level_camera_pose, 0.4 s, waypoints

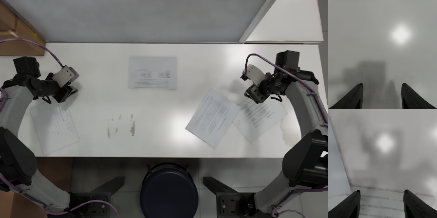R 347 801 235, -18 97 16, 72 2 70, 46. L -381 816 254, 29 91 31, 71 1 -71, 40. Camera 871, 0 98 19, 100 0 0
R587700309482597516572502570046 L405704313529591531571501429040

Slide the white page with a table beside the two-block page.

R568707305478596515558500581046 L390709305542589519545498411041
